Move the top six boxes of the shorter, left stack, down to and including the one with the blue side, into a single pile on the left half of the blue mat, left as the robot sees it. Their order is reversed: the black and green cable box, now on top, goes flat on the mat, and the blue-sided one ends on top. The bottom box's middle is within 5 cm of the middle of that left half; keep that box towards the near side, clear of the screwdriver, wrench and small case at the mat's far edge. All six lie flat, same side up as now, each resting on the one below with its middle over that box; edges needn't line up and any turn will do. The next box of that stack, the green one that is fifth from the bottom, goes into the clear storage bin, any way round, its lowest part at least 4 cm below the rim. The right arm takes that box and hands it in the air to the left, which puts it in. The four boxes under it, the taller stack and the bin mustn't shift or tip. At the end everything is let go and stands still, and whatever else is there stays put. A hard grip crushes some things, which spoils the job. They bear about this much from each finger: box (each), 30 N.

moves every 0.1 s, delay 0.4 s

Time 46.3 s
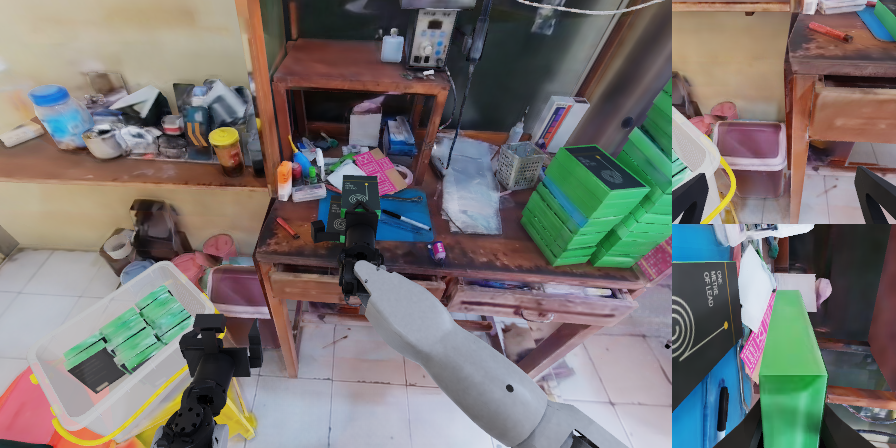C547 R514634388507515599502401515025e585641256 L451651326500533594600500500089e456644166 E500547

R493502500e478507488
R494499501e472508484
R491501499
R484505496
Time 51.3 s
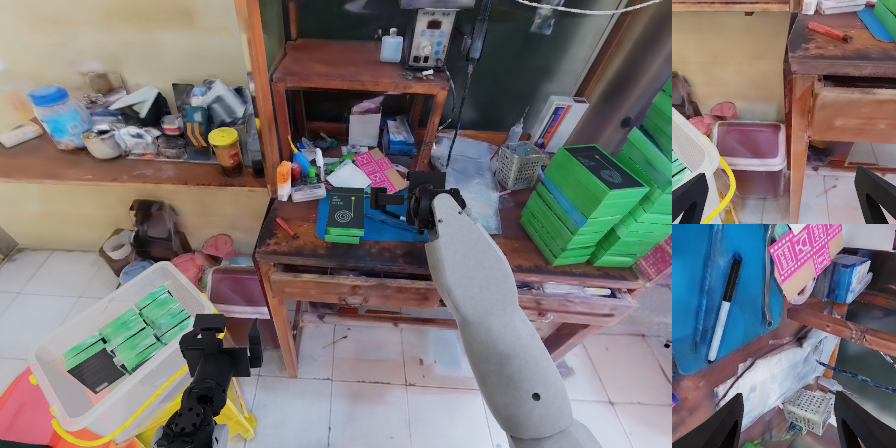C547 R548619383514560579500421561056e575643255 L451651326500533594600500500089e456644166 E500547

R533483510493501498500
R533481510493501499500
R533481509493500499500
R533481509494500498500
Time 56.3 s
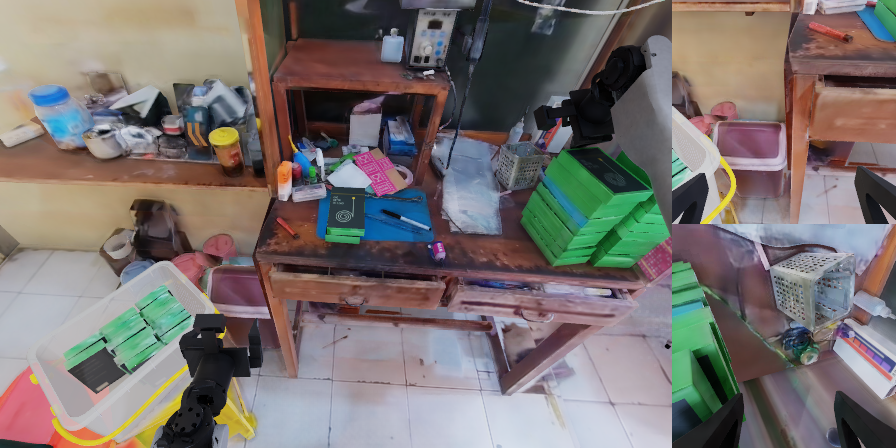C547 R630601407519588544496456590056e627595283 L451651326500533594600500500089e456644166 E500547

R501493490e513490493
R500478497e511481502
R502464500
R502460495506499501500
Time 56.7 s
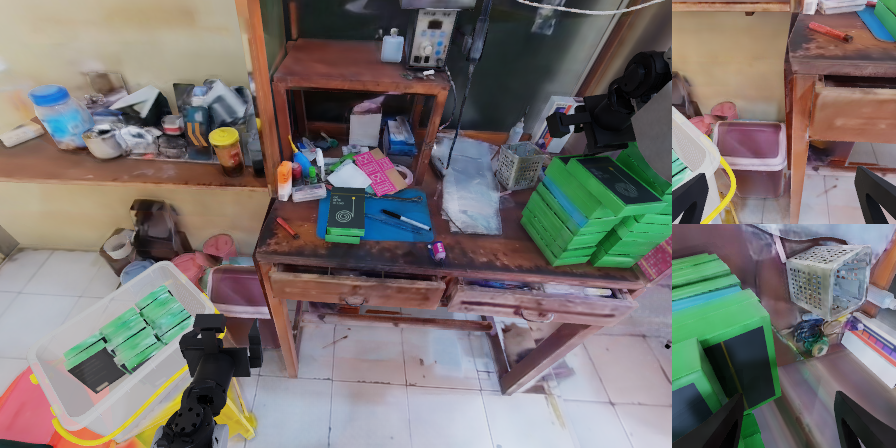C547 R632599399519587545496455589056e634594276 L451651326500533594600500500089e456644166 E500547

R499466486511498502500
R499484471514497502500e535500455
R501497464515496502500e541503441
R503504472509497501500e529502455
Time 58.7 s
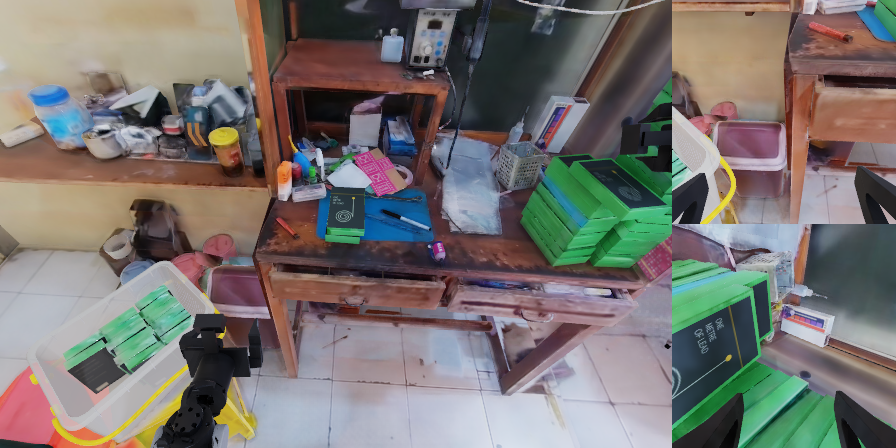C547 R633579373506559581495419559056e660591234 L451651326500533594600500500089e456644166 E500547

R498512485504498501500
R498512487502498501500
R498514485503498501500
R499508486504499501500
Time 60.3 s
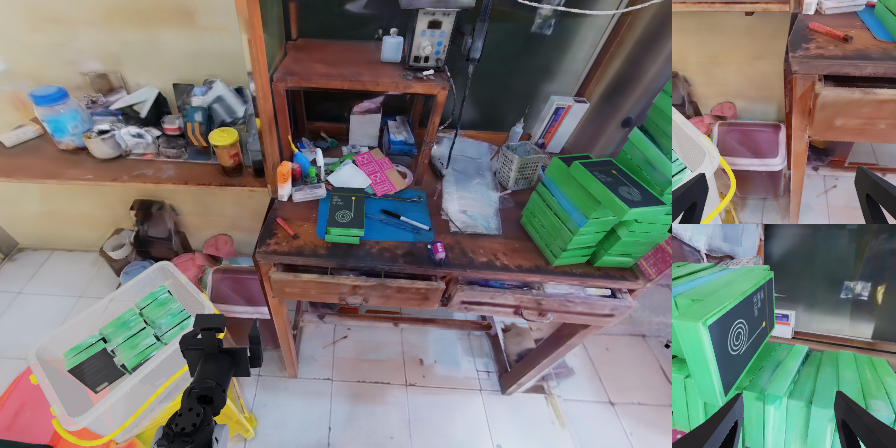C547 R637585348497528596497404528056e646617197 L451651326500533594600500500089e456644166 E500547

R502516503506499500500
R502516503506499501500
R499518502504498502500
R502515502503499501500
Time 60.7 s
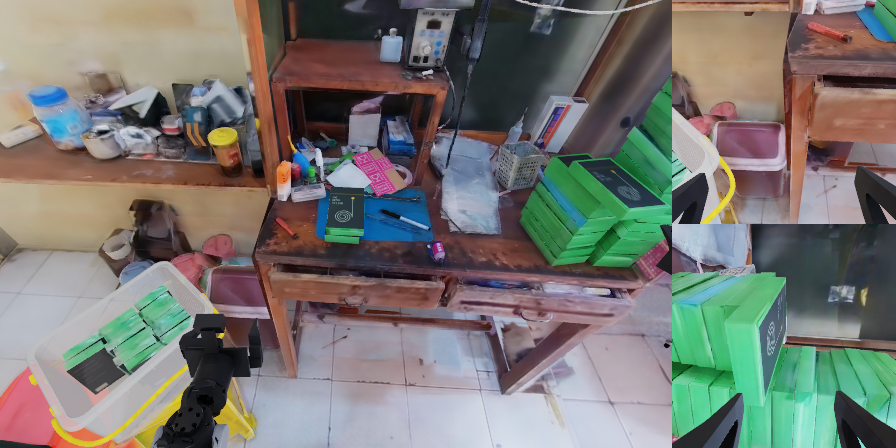C547 R638594344493515599499401515056e636624188 L451651326500533594600500500089e456644166 E500547

R501509502
R499507502502499500500
R499506502503499501500
R500509501503499501500
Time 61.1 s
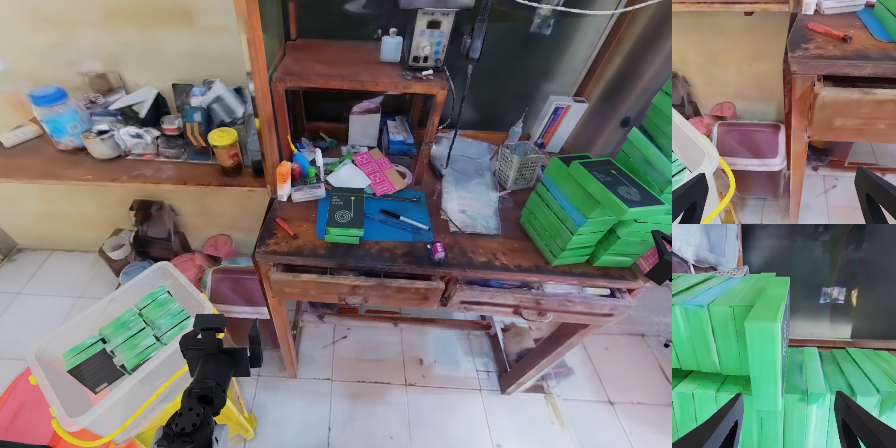C547 R638599345491507599500400507056e633627187 L451651326500533594600500500089e456644166 E500547

R500509501
R500507501
R500502501
R499500500
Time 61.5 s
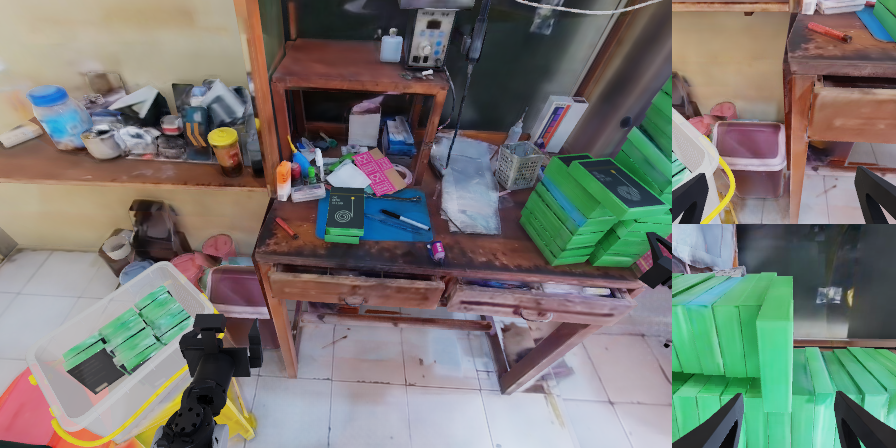C547 R639601346490502600500400503056e631628187 L451651326500533594600500500089e456644166 E500547

hold
hold
R498501505501499500500
R497500510
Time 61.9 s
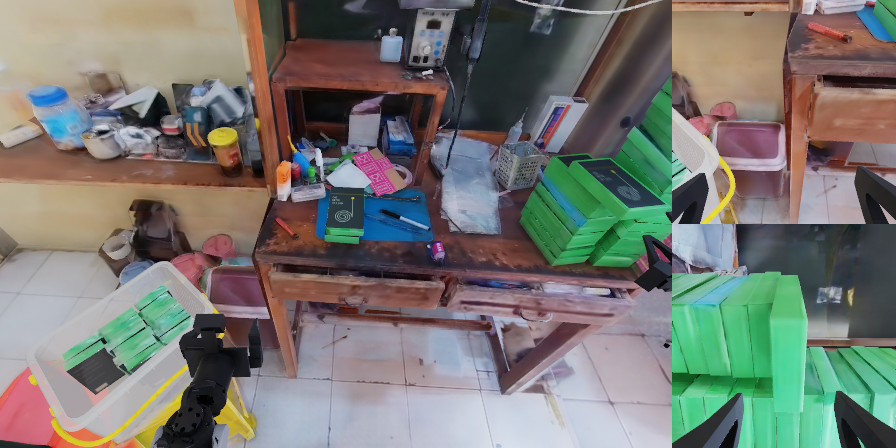C547 R639603346490502599501400502056e631629187 L451651326500533594600500500089e456644166 E500547

R497500518501498500500
R498497522
R498495525501498499500
R497494525
R499496520501498499500
R499496515
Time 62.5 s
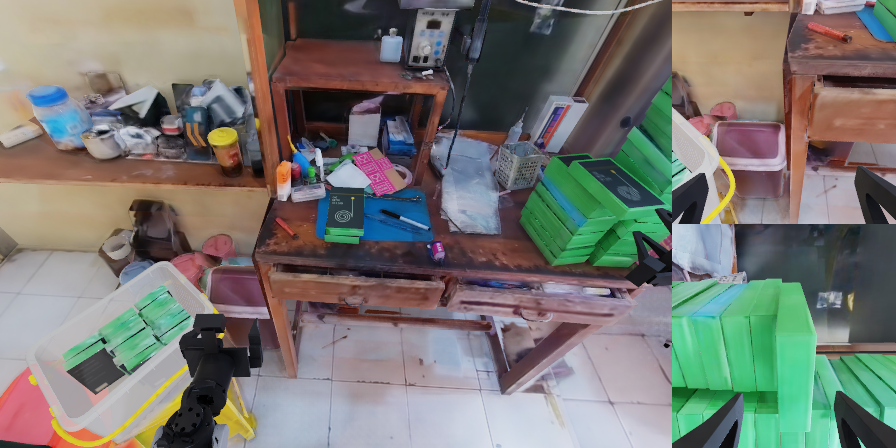C547 R637605351488501599501400501056e631630191 L451651326500533594600500500089e456644166 E500547

R501497508500499499495
R500498503500500500495
R501499501500500500491
R500500500500500500491
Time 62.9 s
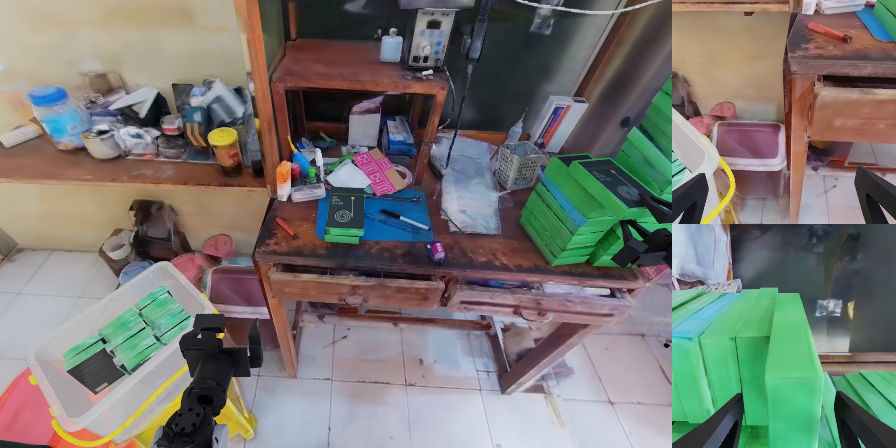C547 R636603359485500599501400500056e633630199 L451651326500533594600500500089e456644166 E500547

R500500500500500500491
R500500500500500500491
R500500500500500500491
R500500500500500500491
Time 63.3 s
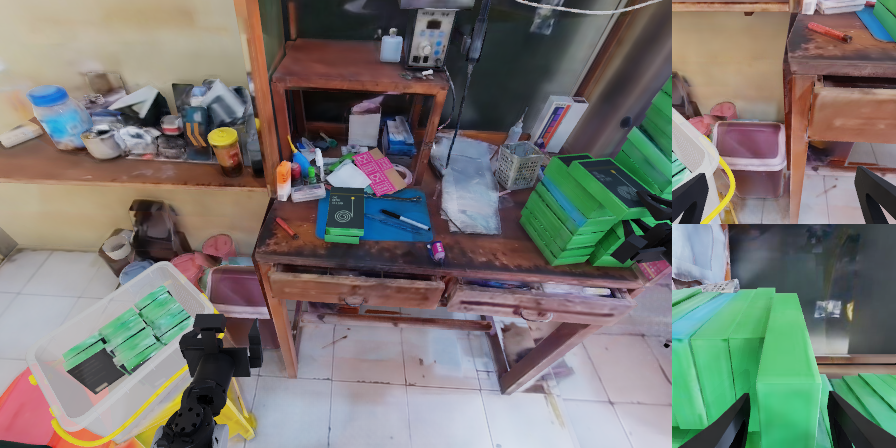C547 R636603360485499599500400499046e634629201 L451651326500533594600500500089e456644166 E500547

R500500500500500500491
R500500500500500500491
R500500500500500500491
R500500500500500500495
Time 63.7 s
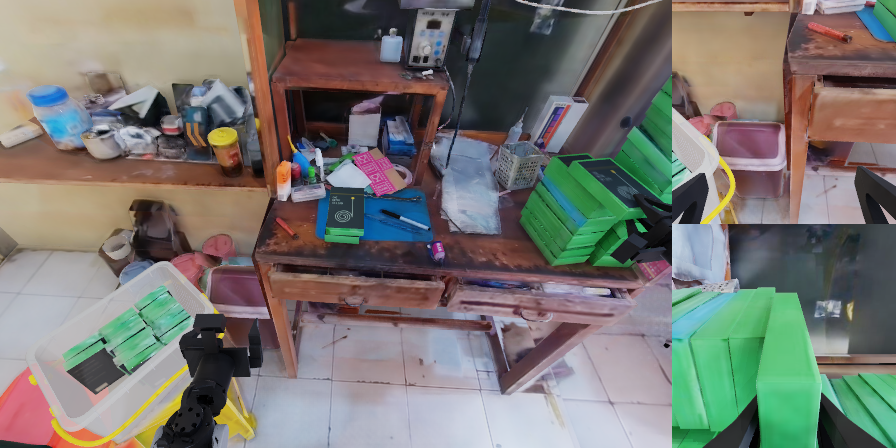C547 R636603360485499599500400499030e634629201 L451651326500533594600500500089e456644166 E500547

R500500500500500500495
R500495499500500500495
R500489497500500500505
R492488496
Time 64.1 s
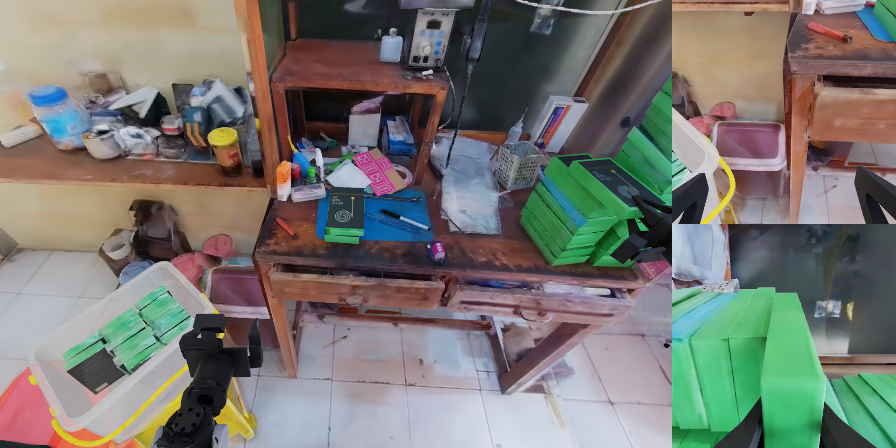C547 R636603360485499599500400499025e634629201 L451651326500533594600500500089e456644166 E500547

R483489495
R471491495
R465496494
R465501494
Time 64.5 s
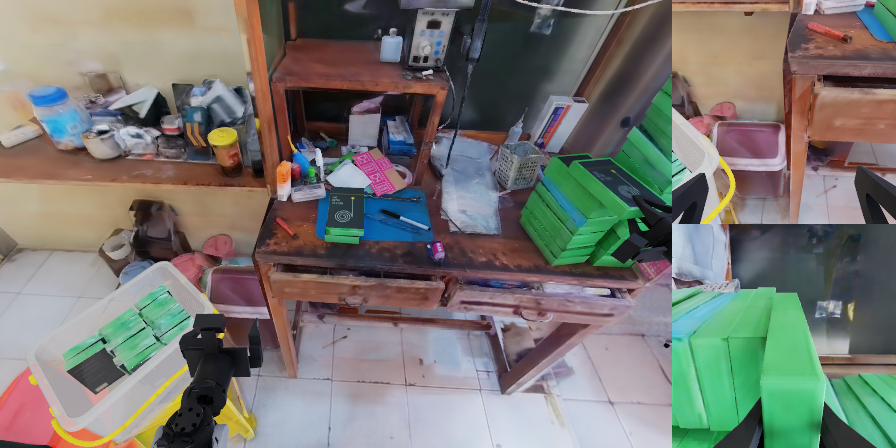C547 R636602360485501599500400501025e634629201 L451651326500533594600500500089e456644166 E500547

R467501495
R466500497
R463497498
R476497498
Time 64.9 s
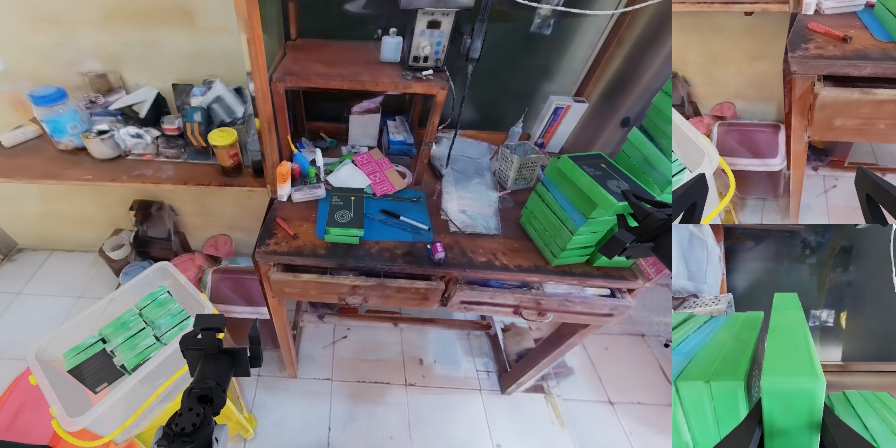C547 R625599359485500599500400500025e632630200 L451651326500533594600500500089e456644166 E500547

R478498502500501500500e497503505
R475500505500503500500e495505509
R464501507500502500500
R475498504
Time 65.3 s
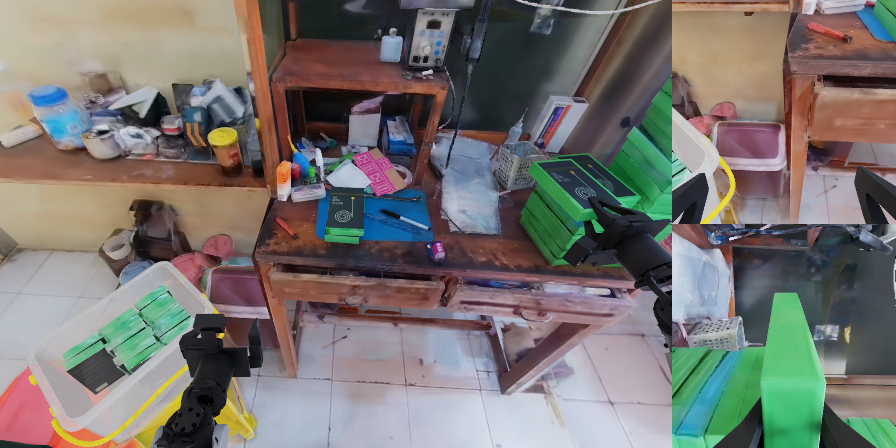C547 R612602357484501599500400501025e629633200 L451651326500533594600500500089e456644166 E500547

R480498506501502501500
R477501510500504500500
R466503513500503500500
R477501508
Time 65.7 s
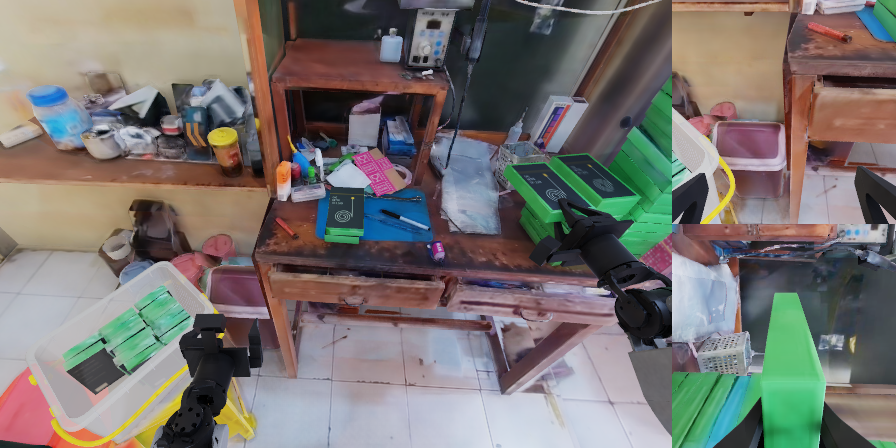C547 R600604359487503599500400503025e626635202 L451651326500533594600500500089e456644166 E500547

R482499508501502501500
R479501511500504500500
R467504513500503500500
R477502508
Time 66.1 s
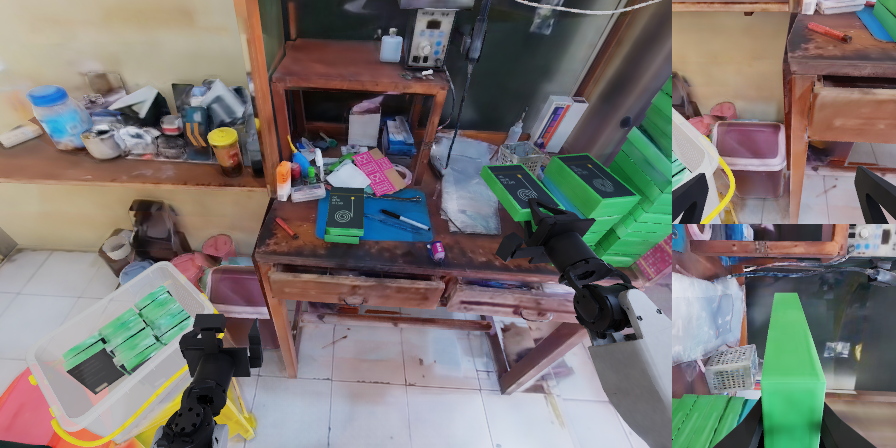C547 R589607362490505599500400505025e621638208 L451651326500533594600500500089e456644166 E500547

R481500509500502501500
R479502512499504500500
R468504514500504500500
R476502508
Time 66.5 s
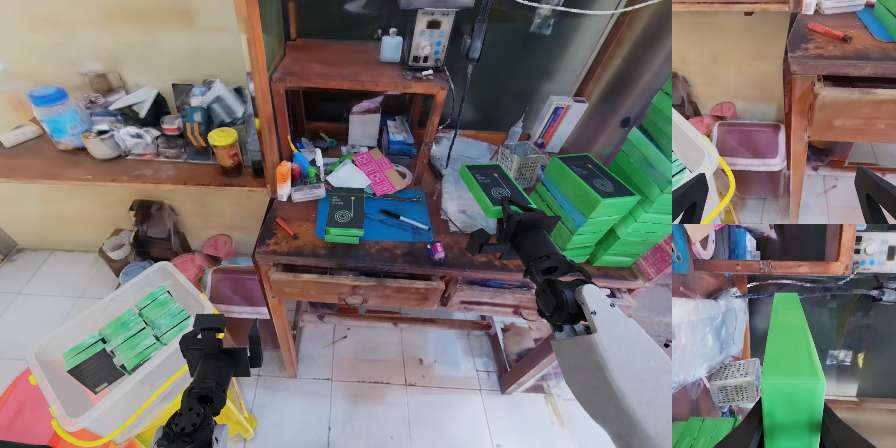C547 R579609366492505600500400505025e615642213 L451651326500533594600500500089e456644166 E500547

R480501509500502501500
R479503512500504500500
R469504514500504501500
R475503508
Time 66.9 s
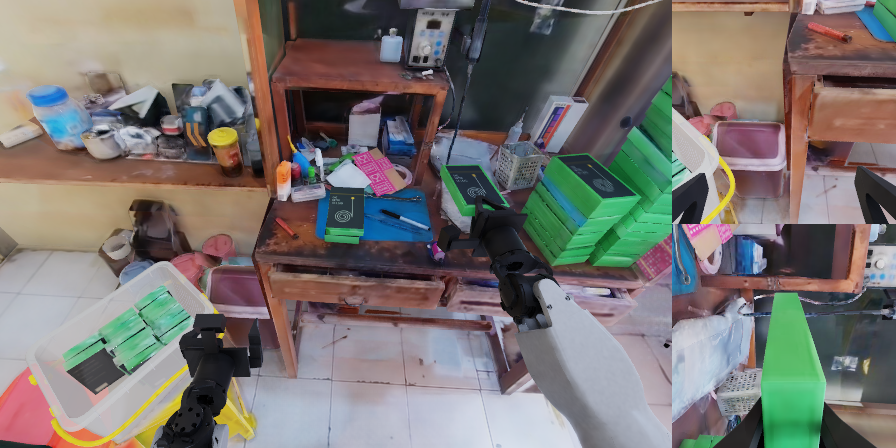C547 R569612369496507600500400507025e609644219 L451651326500533594600500500089e456644166 E500547

R479501508500502501500e487502514
R479503512500503499500e484502517
R470504515499503500500
R477502509
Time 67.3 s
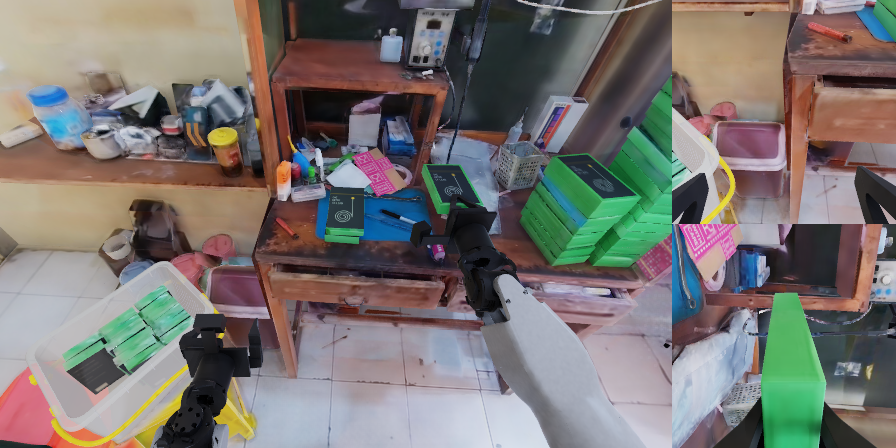C547 R559615373500509600500400509025e601646225 L451651326500533594600500500089e456644166 E500547

R477502508500502501500
R476505511500503500500
R468504514500504500500
R475502509
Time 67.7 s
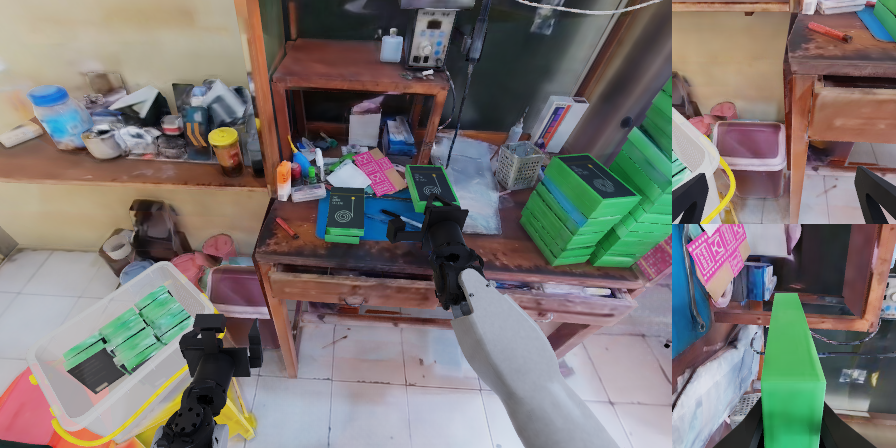C547 R549618377503511599500401511025e594648230 L451651326500533594600500500089e456644166 E500547

R476501508500501501500
R477504511499503500500
R469505514499504500500e459501512
R474502508e464502505
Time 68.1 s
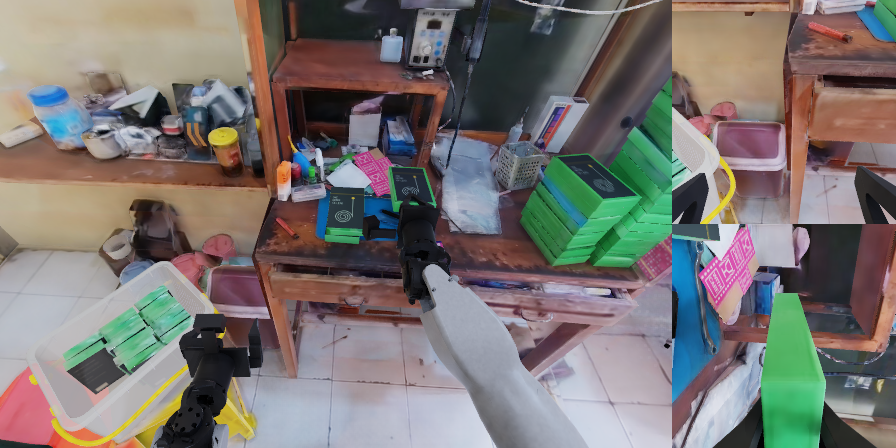C547 R539621381507512599500401512025e585648235 L451651326500533594600500500089e456644166 E500547

R472503506
R469506506500501501500
R469510508
R476505506e470499501
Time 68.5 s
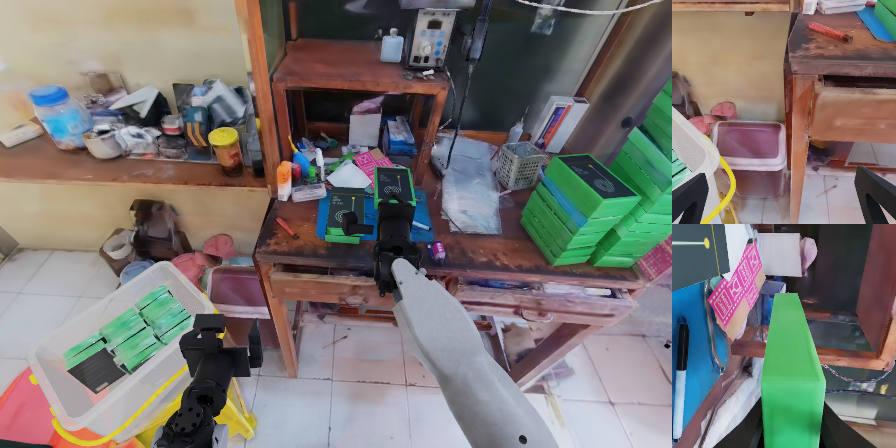C547 R530624385511514598500401514025e575649240 L451651326500533594600500500089e456644166 E500547

R480502504e473499499
R482501502
R482505502
R485506502
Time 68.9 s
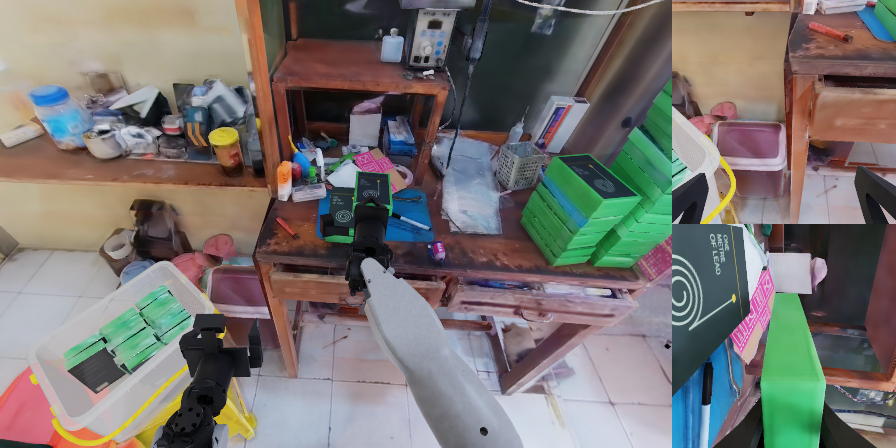C547 R519629387512515598501401515025e565649241 L451651326500533594600500500089e456644166 E500547

R489502502
R490499502
R494497502
R495496502
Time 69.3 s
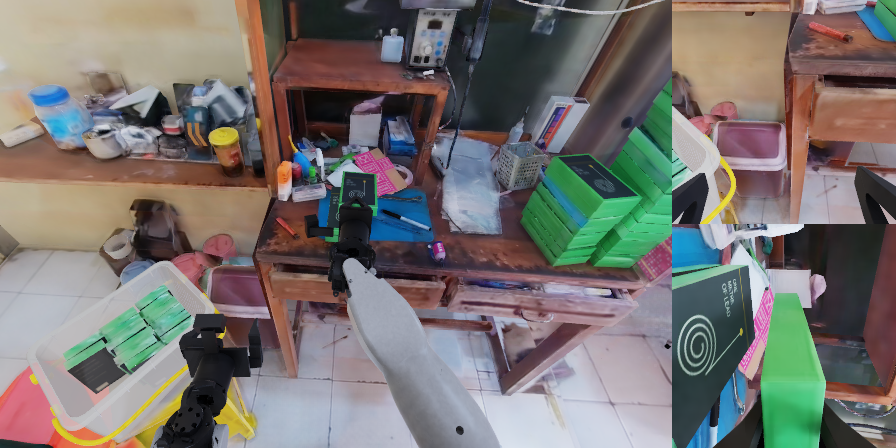C547 R512630388511515598502401515025e557648241 L451651326500533594600500500089e456644166 E500547

R494498501
R492499501
R491499501
R494499501
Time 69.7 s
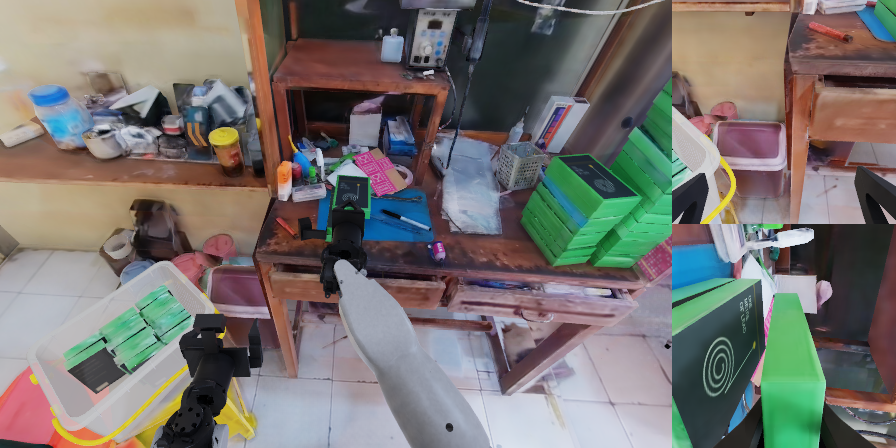C547 R509632388512515598502401515025e555648241 L451651326500533594600500500089e456644166 E500547

R497497501
R499496501
R500496501
R500496501
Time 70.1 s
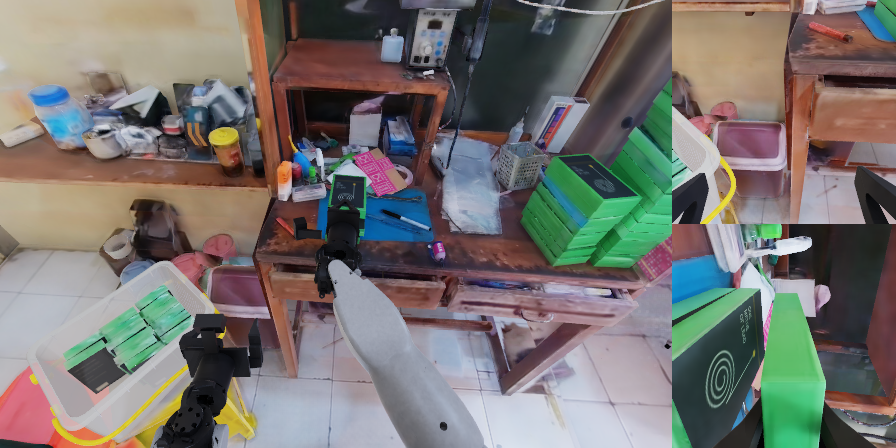C547 R507632388511515598502401515025e553648242 L451651326500533594600500500089e456644166 E500547

R500496501
R500497500
R500498500
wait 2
R500502500
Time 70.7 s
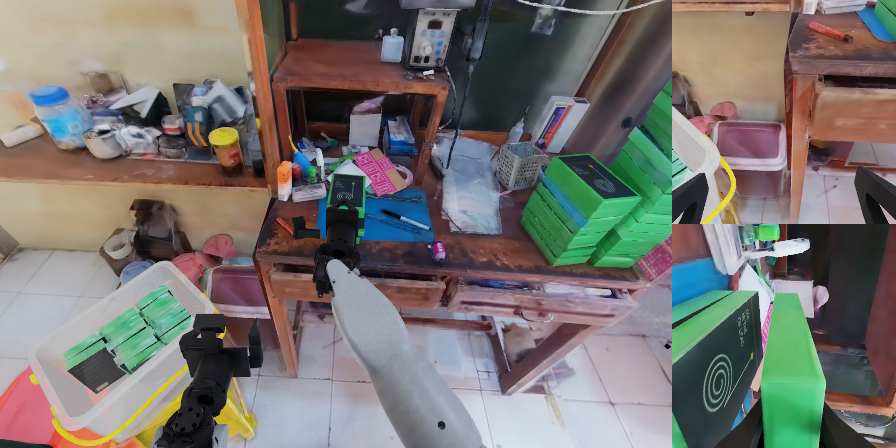C547 R506632388512514598502401514025e553647242 L451651326500533594600500500089e456644166 E500547

R500506500
R500510499
R500513498
R500512499
R500513498499499500500
R499506500494499500518
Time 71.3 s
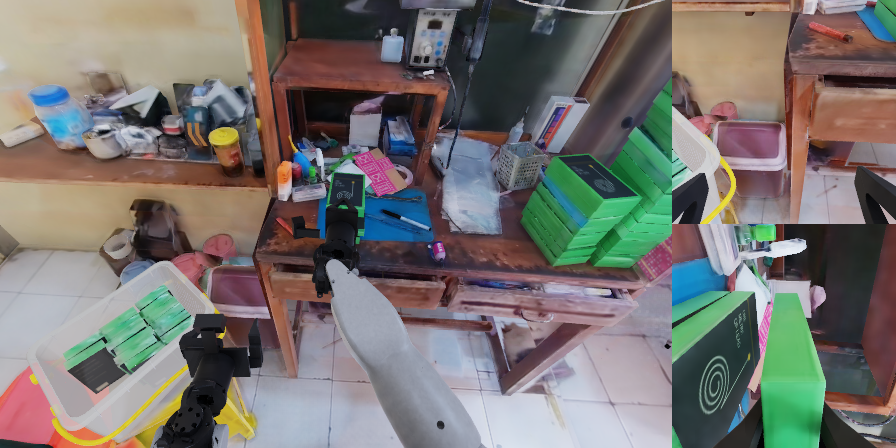C547 R506632389512513598501401513025e552647242 L451651326500533594600500500089e456644166 E500547

R500498502488500501518
R501495503487500502526
R501488504490500502516
R500497498491499501508
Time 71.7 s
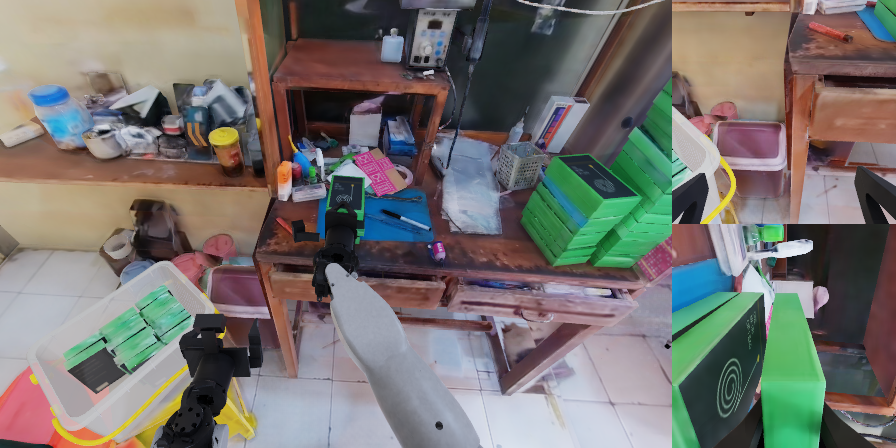C547 R506635388512514598501401514028e552647242 L451651326500533594600500500089e456644166 E500547

R499505493490499501500
R499503489494500501500
R499501487
R499502486
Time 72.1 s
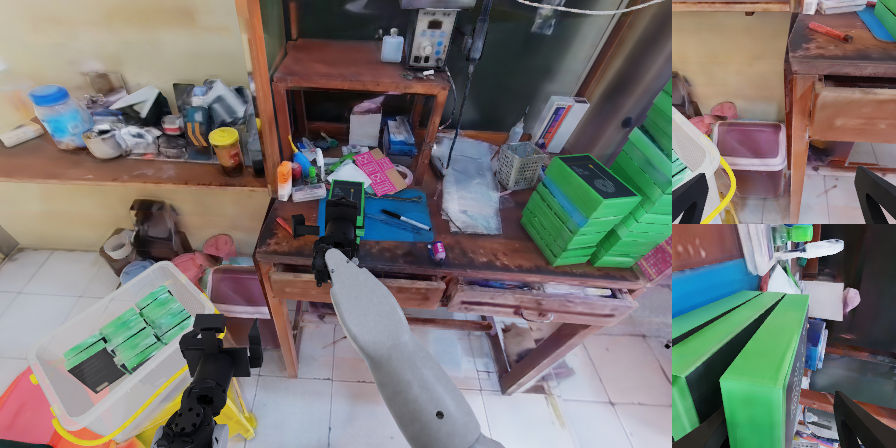C547 R506635389511531594503405531056e552646246 L451651326500533594600500500089e456644166 E500547

R499505484
R499505484
R500504484
R511496486
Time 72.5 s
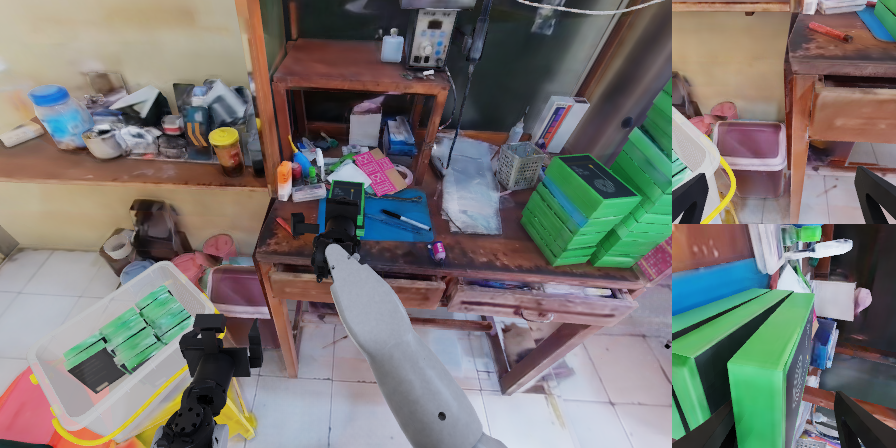C547 R506634386511537592504407537056e552646245 L451651326500533594600500500089e456644166 E500547

R521488487
R530483492498500499500
R536484497497500499500e516501499
R536484499496500499500e515501501
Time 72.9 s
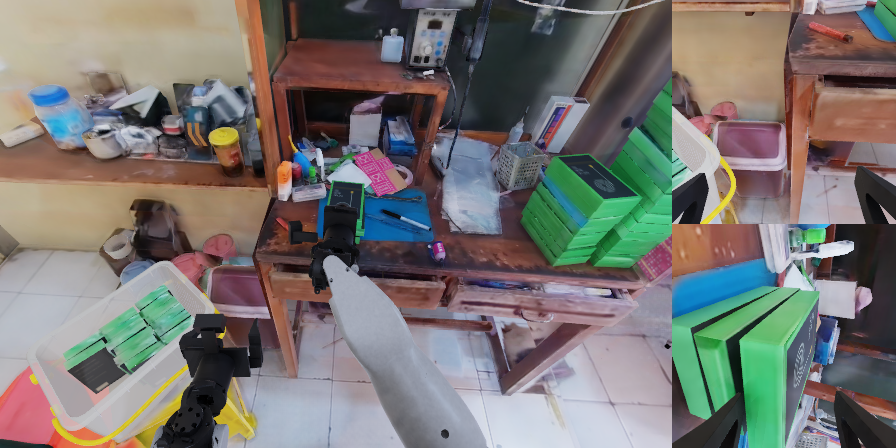C547 R505634380511537592504407537056e554648242 L451651326500533594600500500089e456644166 E500547

R521490498
R519493502496499499500
R525493505493499498500
R534488508492500498500
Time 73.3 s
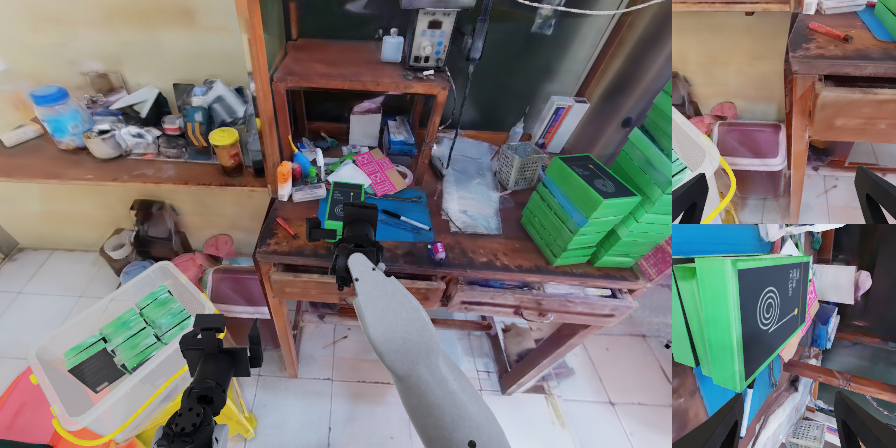C547 R516628377511540591504409540056e560648241 L451651326500533594600500500089e456644166 E500547

R529487508497501499500
R523488507497500499500
R524491506493499499500
R531490507491499499500
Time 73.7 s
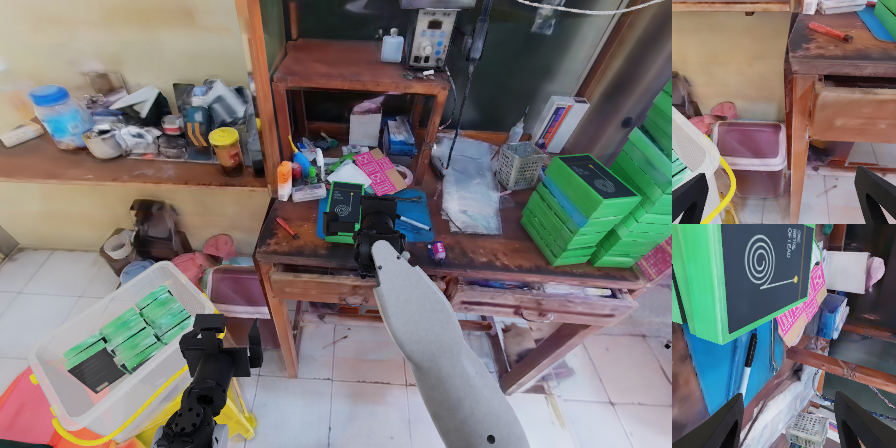C547 R525626378511548587502412548056e564648243 L451651326500533594600500500089e456644166 E500547

R527488507496500499500
R526486507497500499500
R526491506493499499500
R532490507491500499500
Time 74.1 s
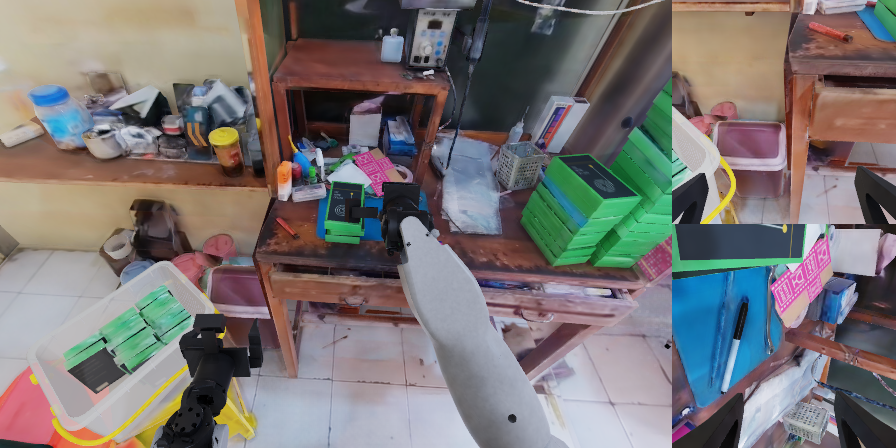C547 R535622380512555583501416555056e569646249 L451651326500533594600500500089e456644166 E500547

R526490507496501499500
R526487508496500498500
R526491506493499499500
R533491507491500499500
